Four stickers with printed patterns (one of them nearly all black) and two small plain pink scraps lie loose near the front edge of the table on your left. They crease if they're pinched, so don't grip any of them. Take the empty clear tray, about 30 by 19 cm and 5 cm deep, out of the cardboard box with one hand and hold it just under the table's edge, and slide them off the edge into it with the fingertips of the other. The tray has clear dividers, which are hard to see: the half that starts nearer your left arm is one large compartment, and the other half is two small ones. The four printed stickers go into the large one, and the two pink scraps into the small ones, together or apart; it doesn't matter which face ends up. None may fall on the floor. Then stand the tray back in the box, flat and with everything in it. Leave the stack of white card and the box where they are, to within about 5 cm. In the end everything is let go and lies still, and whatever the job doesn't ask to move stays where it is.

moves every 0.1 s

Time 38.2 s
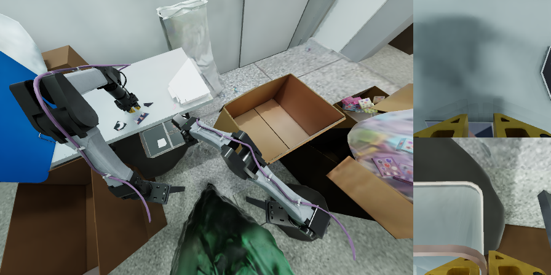C567 R460666318477597511541520411002 L385635355490599509579503561014

L496524504502503500500
L497523504503503501500
L497524504503502501500
L498518502502502500500
L499511501503502500500
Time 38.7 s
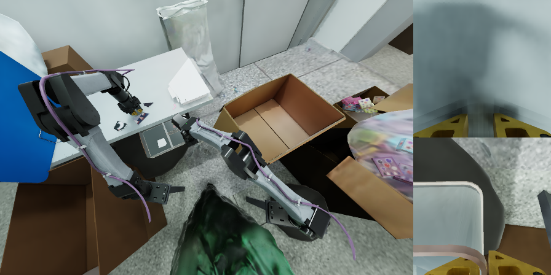C567 R460666318477597511541520411002 L385639355490599508580503560014

L501510499503502500500
L502510497503502500500
L504509495
L505508493
L507508491
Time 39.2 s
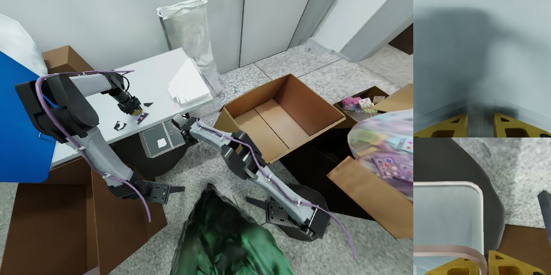C567 R460666318477597511541520411002 L385639355489599511580502560014

L508508488
L508508484499497499500
L508508479498491499500
L511508475497486499500
L513508473496483498500
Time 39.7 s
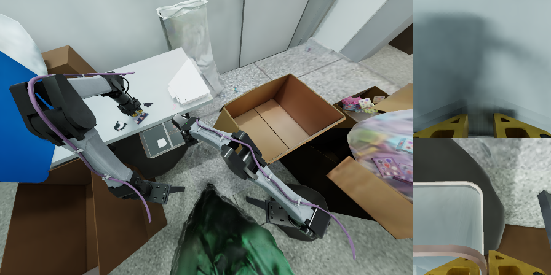C567 R460666318477597511541520411002 L385639353487598513575501567013

L515508473496482498500
L516508473496481498500
L517508472496481498500
L518508472496480497500
L518508472496480497500
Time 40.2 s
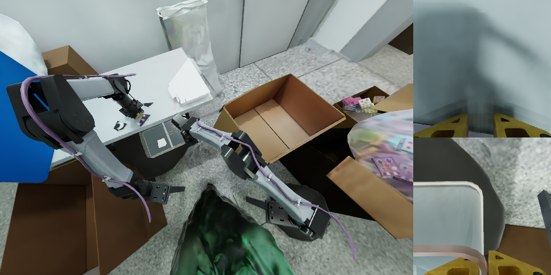C567 R460666318477597511541520411002 L388639348484598511557501582013

L519508471496480497500
L520508471496480497500
L521508471496480496500
L521508471495480496500
L522509471495480496500
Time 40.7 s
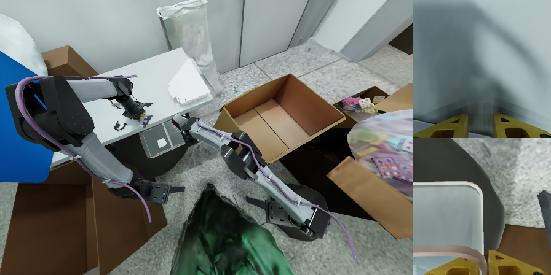C567 R460666318477597511541520411002 L392639345481598509536499593013

L523509470495480496500
L525509469494480495500
L525510470493485495500
L525512471493489495500
L528512471493494495500
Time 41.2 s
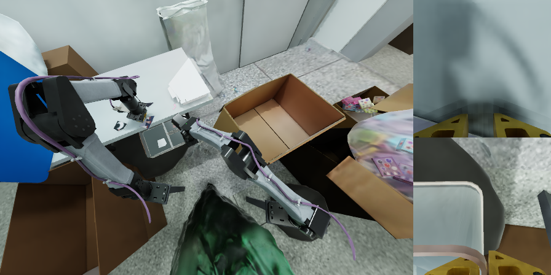C567 R460666318477597511541520411002 L396639342478597507517497599013

L530512471492497494500
L531512471492499494500
L531512472492499494500
L532512472492500493500
L532512472492500493500
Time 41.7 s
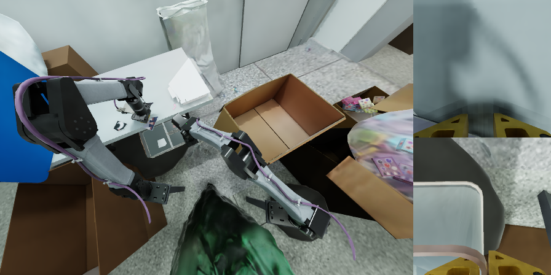C567 R460666318477597511541520411002 L402639341476597507514497599013

L532512472492501492500
L533512471492501492500
L530494472492505492500
L527476473492509492500
L518465482492517493500
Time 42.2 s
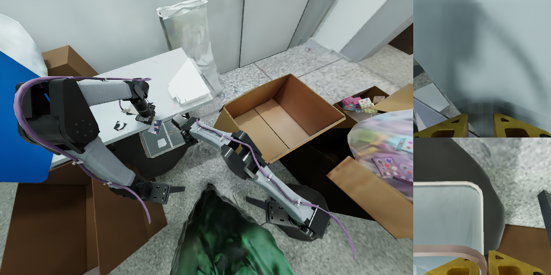C567 R460666318477597511541520411002 L409638337480598502518502598013

L508454497496524496500
L497460519500536497500
L492472529500545498500
L485486534499551498500
L482498538497555499500
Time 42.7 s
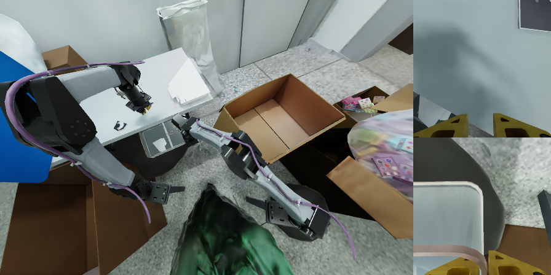C567 R460666318477597511541520411002 L405626348483598511557500582013

L483507540496557499500
L485508542497559499500
L486505542499558499500
L487502542500557499500
L491502532499548498500
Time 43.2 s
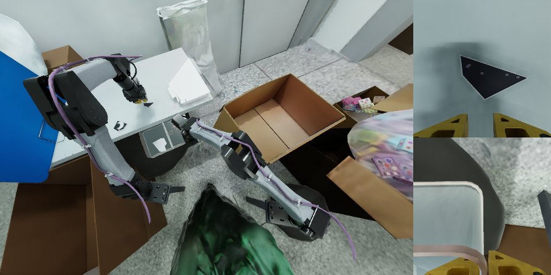C567 R460666318477597511541520411002 L396628367489598518594504534013

L496503523499540498500
L502503508498527497500
L506503501498518497500
L506502498499511496500
L505501500500507496500
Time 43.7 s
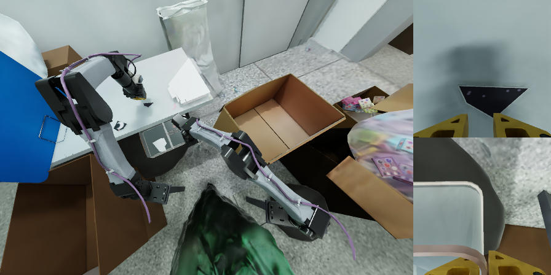C567 R460666318477597511541520411002 L394628372493598518599505509013

L505502501500505496500
L504501501500504496500
L503501501500503497500
L502501500
hold
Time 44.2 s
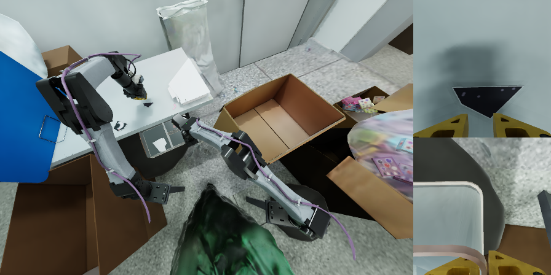C567 R460666318477597511541520411002 L395629372497598518600502505013

hold
hold
hold
hold
L501504511499499500500
L502508523497499500500
